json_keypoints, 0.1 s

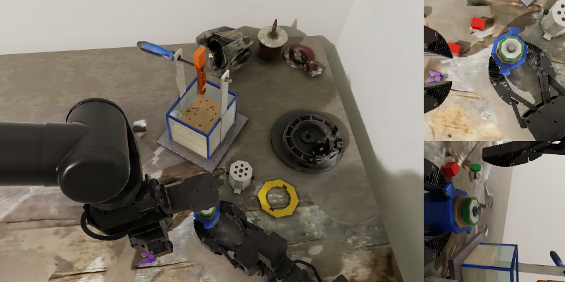R 386 107 35, 53 83 -17, 84 -54 0, 53. L 313 183 96, 8 -7 -99, -90 -44 -4, 32. Camera 150 59 777, 50 8 -86, 15 -99 0
{"right": {"points": [322.0, 7.8, 55.5, 355.3, 126.9, 34.7, 416.7, 87.4, 34.9]}, "left": {"points": [302.6, 192.0, 215.1, 289.5, 171.7, 94.8, 335.9, 194.4, 97.0]}}

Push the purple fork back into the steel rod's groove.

{"right": {"points": [322.1, 8.0, 55.6, 372.6, 116.0, 34.8, 399.5, 98.7, 34.8]}, "left": {"points": [285.9, 203.8, 172.8, 263.6, 194.8, 52.6, 311.8, 207.5, 53.1]}}
